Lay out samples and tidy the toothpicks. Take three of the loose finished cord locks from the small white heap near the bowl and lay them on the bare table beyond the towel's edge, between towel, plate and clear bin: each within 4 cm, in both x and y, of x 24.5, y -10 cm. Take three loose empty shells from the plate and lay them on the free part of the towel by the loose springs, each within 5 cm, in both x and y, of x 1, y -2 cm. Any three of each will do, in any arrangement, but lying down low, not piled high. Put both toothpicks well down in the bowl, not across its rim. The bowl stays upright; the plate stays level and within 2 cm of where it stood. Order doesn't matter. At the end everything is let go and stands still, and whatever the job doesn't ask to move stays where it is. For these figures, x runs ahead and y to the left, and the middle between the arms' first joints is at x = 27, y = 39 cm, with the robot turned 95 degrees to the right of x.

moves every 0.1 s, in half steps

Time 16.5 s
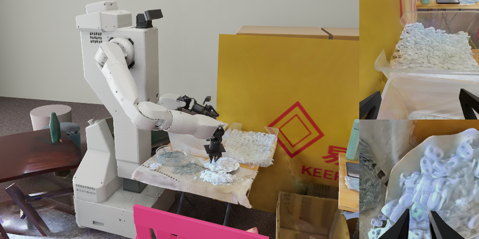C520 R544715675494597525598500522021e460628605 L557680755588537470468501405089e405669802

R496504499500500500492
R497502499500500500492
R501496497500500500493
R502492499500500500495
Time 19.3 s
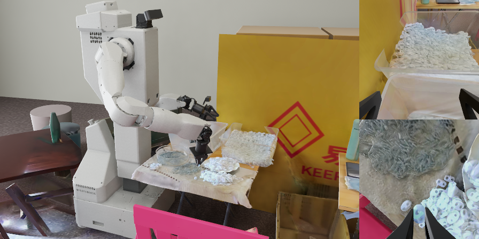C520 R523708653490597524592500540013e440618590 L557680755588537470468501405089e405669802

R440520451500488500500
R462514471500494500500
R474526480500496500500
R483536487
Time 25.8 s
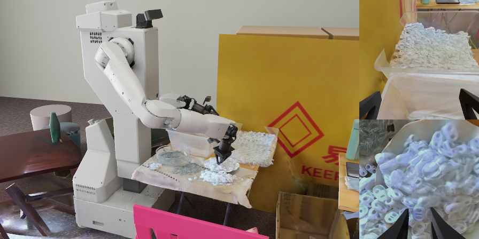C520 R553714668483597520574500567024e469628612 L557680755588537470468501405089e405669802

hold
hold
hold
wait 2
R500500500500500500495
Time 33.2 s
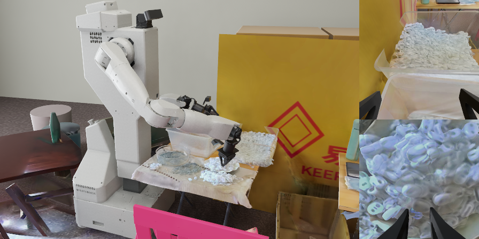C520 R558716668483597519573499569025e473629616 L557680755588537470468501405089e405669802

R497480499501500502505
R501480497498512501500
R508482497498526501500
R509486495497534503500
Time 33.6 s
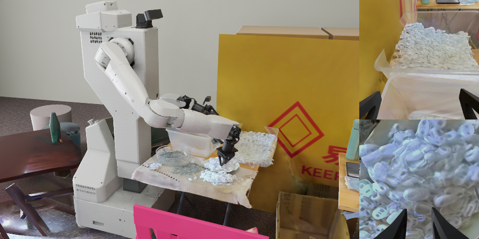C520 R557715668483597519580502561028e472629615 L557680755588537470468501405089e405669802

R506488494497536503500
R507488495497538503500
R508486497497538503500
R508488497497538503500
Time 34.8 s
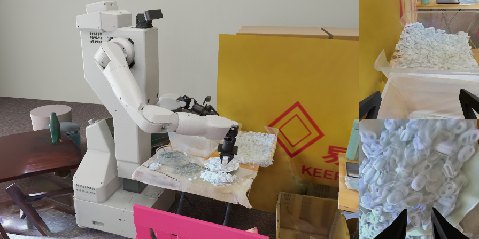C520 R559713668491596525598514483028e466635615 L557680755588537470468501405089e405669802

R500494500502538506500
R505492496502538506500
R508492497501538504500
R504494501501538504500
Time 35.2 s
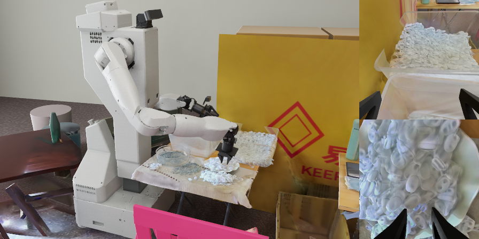C520 R559713667495596528589517457028e462639616 L557680755588537470468501405089e405669802

R500498500504538505500
R498500501504536505500
R500502500504534505500
R499500503503520503500
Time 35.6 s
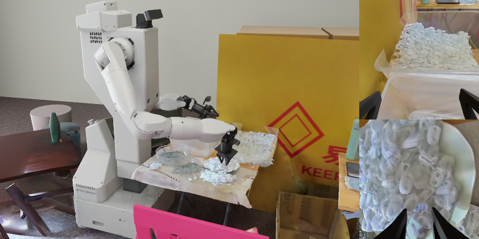C520 R559714667499595530575521438028e458643617 L557680755588537470468501405089e405669802

R501496504503508501500
R506492504502506499500
R508492504502506499500
R508494499
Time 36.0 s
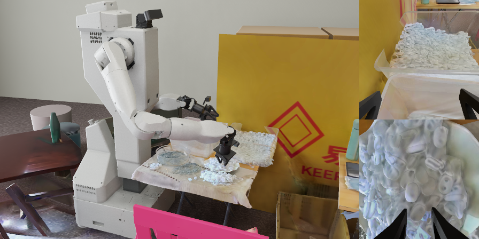C520 R557716670498594533573523436028e458642617 L557680755588537470468501405089e405669802

R512492487
R513494489e509484490
R509492495e507486491
R506490494
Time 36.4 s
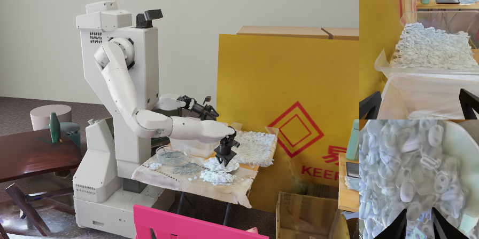C520 R558716669499595532572523435028e460640615 L557680755588537470468501405089e405669802

R511488494
R509490495
R509488495
R507490495
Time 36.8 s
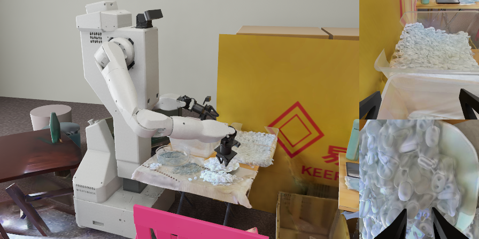C520 R559716668499595532572522435028e460640615 L557680755588537470468501405089e405669802

R503494497
hold
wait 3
R501506502
R499512503
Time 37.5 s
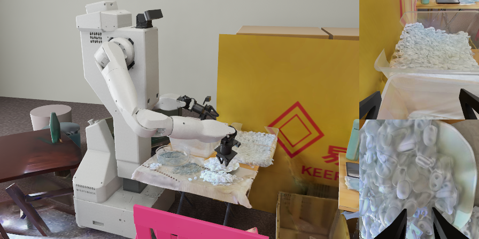C520 R559715667500595532572522435028e460639615 L557680755588537470468501405089e405669802

R499512503
R499510504
R500510506
R500510506
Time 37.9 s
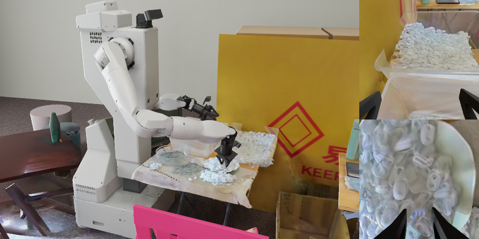C520 R559716667500595532572522435028e460639615 L557680755588537470468501405089e405669802

R499506504
R501504504e504494499
R501504502
R499504503
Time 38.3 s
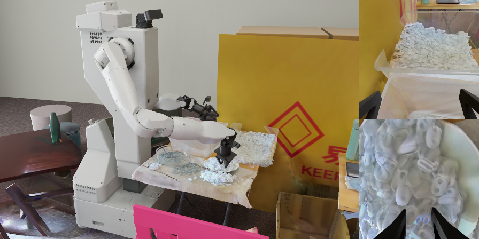C520 R559718669499595532572523435028e460639615 L557680755588537470468501405089e405669802

hold
hold
R499502496497500499495
R498500494497500499495
R499498496500500500492
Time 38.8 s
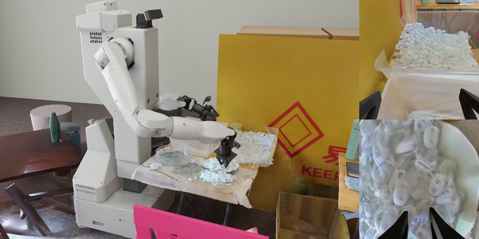C520 R559718668500595531572522435022e460639615 L557680755588537470468501405089e405669802

R497498499500500500492
R500494500500500500492
R500490500500500500492
R500484500501502496495
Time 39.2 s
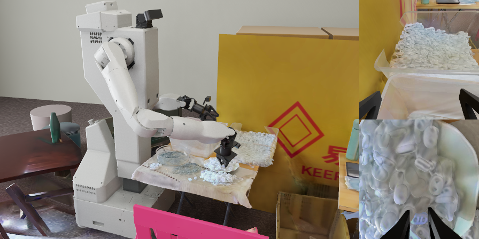C520 R559717668501595531573521435020e460639614 L557680755588537470468501405089e405669802

R500482500502502493495
R497476499502504487506e474494475
R497472497501506480500e462496471
R494470496502504482500
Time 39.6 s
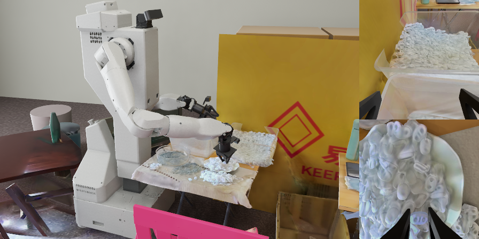C520 R561711667512594530573512433020e456638611 L557680755588537470468501405089e405669802

R490482497502502487500
R491492503502500495500
R492498507
R496500506
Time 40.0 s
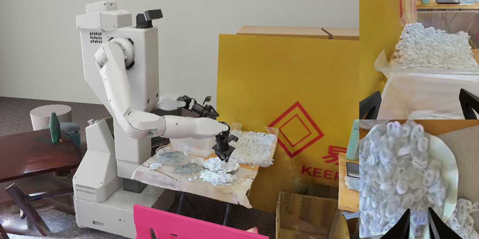C520 R560710666517594530573509432020e452639609 L557680755588537470468501405089e405669802

R498498505
R498498505
R497500503
R499500503
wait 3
R479500495497496499500
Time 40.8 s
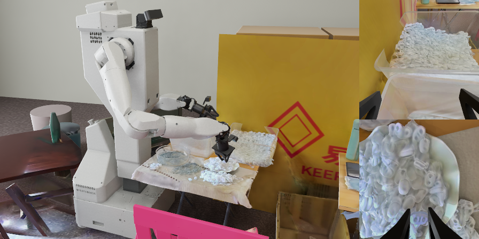C520 R559709667517594531573509433020e451639609 L557680755588537470468501405089e405669802

R460500489496494499500
R441500477494490500500
R428508466492488501500
R429508468494488500500
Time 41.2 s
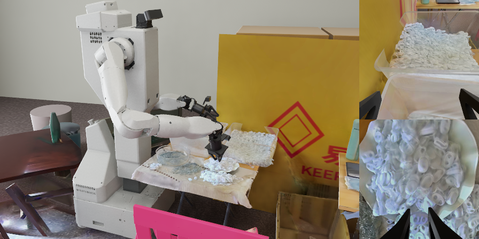C520 R549708664515594530578507438020e444635603 L557680755588537470468501405089e405669802

R430504470494488500500
R430502472493488498500e454464459
R433502473493490498500e457464462
R434500469493490498500
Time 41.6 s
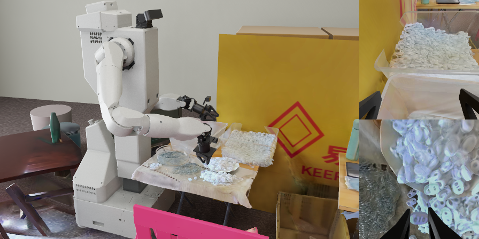C520 R533711661511595528583506445020e435630596 L557680755588537470468501405089e405669802

R437496467493488498500
R442496470492488496500
R439506471493488498500
R429514474493488498500
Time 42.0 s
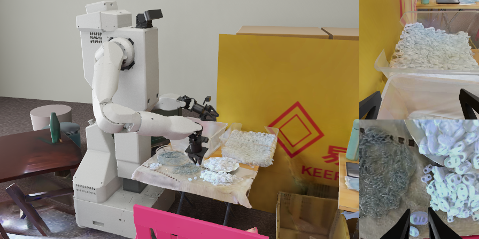C520 R522709656512596526588501453020e426625591 L557680755588537470468501405089e405669802

R436514474493490498500
R450528478496494499500
R468536482497496499500
R479534488
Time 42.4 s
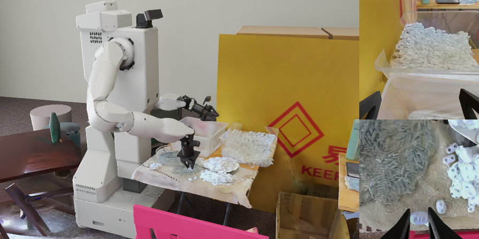C520 R513714653512596524590500457020e420622588 L557680755588537470468501405089e405669802

R483524493
R491522493
R495522491
R497522492
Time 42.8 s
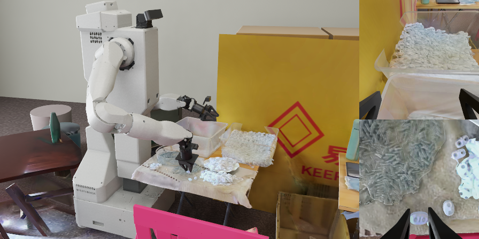C520 R511718653512596524590500457020e419623589 L557680755588537470468501405089e405669802

R497520497
R497520499
R497518499
R497520499
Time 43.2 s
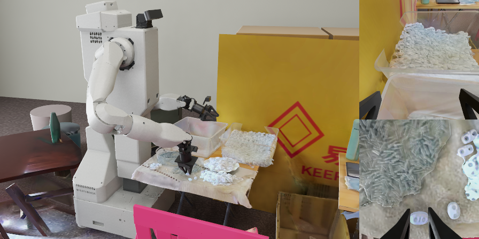C520 R511721652512596524590500457020e418624589 L557680755588537470468501405089e405669802

R499514498
R499508498
hold
hold
hold
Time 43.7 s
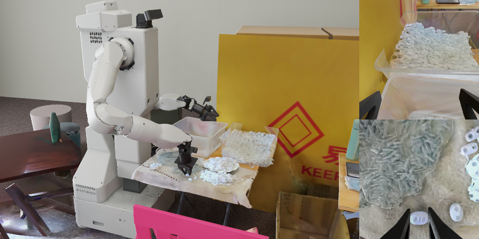C520 R511722652512596524590500457020e418625590 L557680755588537470468501405089e405669802

R502500499497498499514
R500496500498498501506
R493478505500496500500
R486460509502494499500
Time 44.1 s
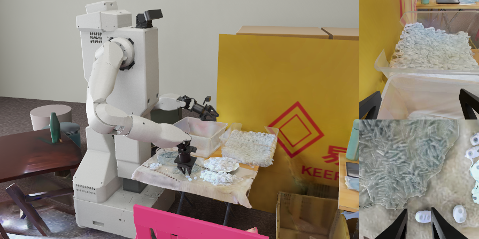C520 R509720654511596525591500459026e418624589 L557680755588537470468501405089e405669802

R461444522504488499500
R444438527503484497500
R431456533506482498500
R434476534506482498500
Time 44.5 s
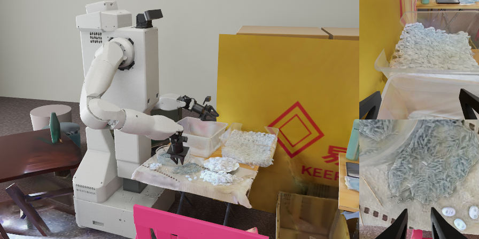C520 R499710661510595529595499470026e412618586 L557680755588537470468501405089e405669802

R444488527504484499500
R441492532504484501500
R436496536506484500500
R437496533506486500500
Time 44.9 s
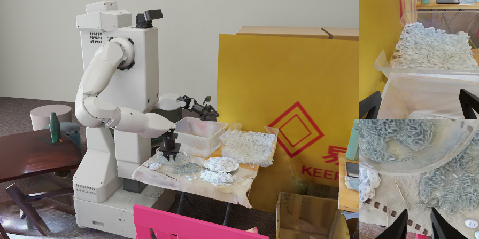C520 R487709668507594534598499481026e407615585 L557680755588537470468501405089e405669802

R437498533504488501500
R438496535504488499500
R443494535504488499500
R440496534503492501500
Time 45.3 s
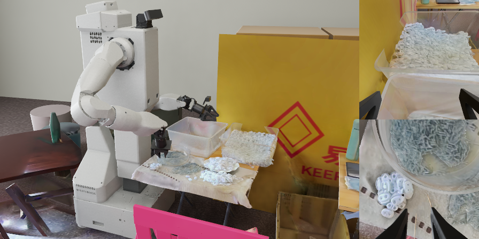C520 R476708675505593538599499490026e402614585 L557680755588537470468501405089e405669802

R440498534e468504505
R440500534500496500500e466506506
R442518529
R462528518
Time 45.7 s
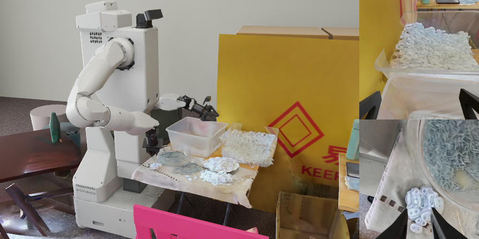C520 R464710682503592539600500493026e397615586 L557680755588537470468501405089e405669802

R478530510
R489520506
R497518503
R498522501
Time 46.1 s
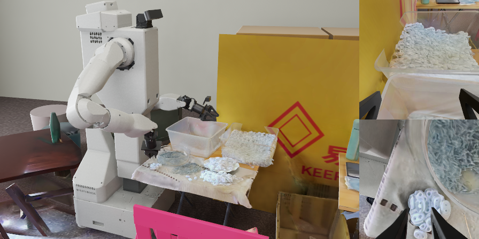C520 R463713682504592538600500492026e397617587 L557680755588537470468501405089e405669802

R502520499
R501516502
R499516503
R500518500
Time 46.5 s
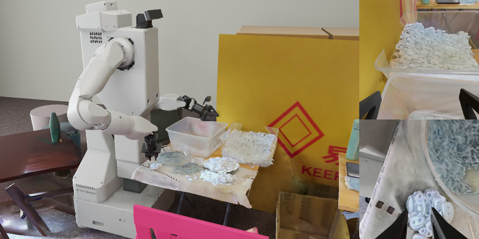C520 R463717682504593538600499492026e398619587 L557680755588537470468501405089e405669802

R500516500
R500510500
R500504500
hold
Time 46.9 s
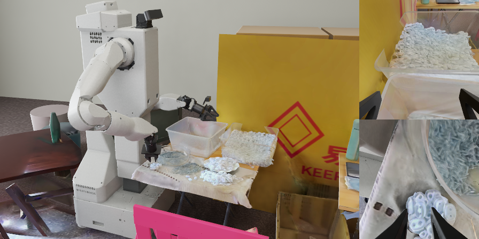C520 R463718682504593538600499492026e398619588 L557680755588537470468501405089e405669802

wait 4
R500508500
R497514499
R497512499
R497510499
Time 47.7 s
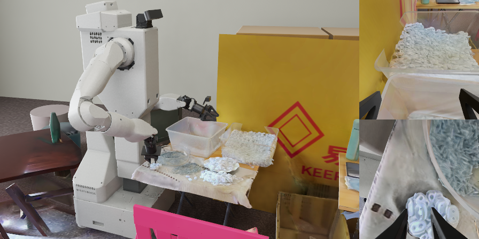C520 R463720682504593538600499492026e398620588 L557680755588537470468501405089e405669802

R500512500
R500514500
R499512503
R499506503
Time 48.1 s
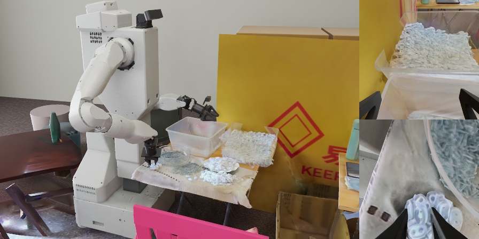C520 R463723682504593538600499492026e398621588 L557680755588537470468501405089e405669802

hold
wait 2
R500500500500502500495
R502498499500502500495
R502498499501500502492
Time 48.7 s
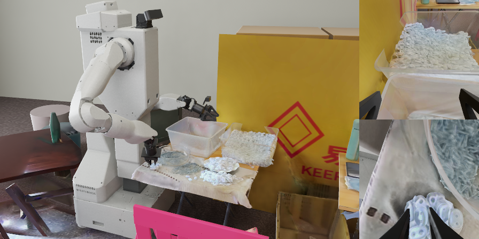C520 R463723682504593538600499492020e398622589 L557680755588537470468501405089e405669802

R501498497501500502492
R501496497500500500492
R502492499500500500494
R502480499500502500495
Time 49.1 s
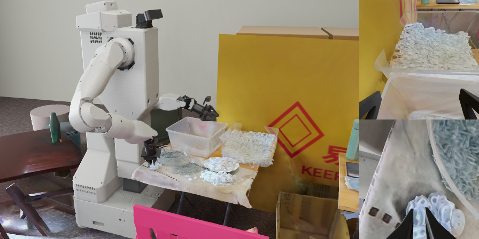C520 R462722683503592538600500492013e398621588 L557680755588537470468501405089e405669802

R500470500500502500495
R499462496500500500495
R500458494500500500506
R504470492
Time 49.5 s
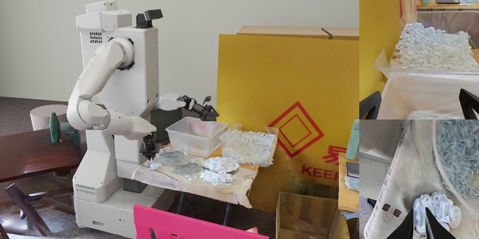C520 R461716684503592539600500493013e397618587 L557680755588537470468501405089e405669802

R504488494
R502498495
R501498497
hold
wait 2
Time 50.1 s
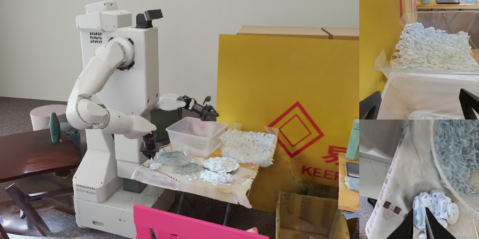C520 R461715683503592539600500492013e397617587 L557680755588537470468501405089e405669802

hold
R506478498500502500500
R510456499500504500500
R535450498504516501500
R558458496507526502500
